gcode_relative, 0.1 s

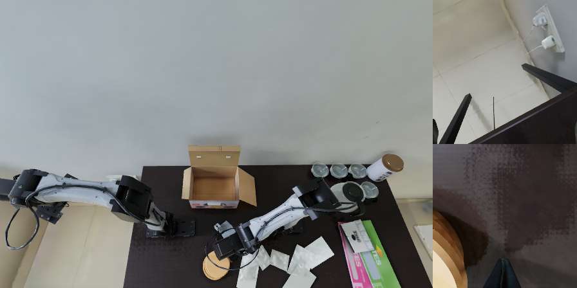R -93 -21 25, -12 17 -98, 58 -79 -20, 0. L 65 543 254, 21 20 -96, 89 -45 10, 98. Camera -162 47 1001, 50 -2 -86, -3 -100 1

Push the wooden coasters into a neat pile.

T1 G91 G1 X0.3 Y-0.2 Z0.0
T2 G91 G1 X0.0 Y0.0 Z0.0 A0.0 B0.0 C0.0 S98.2
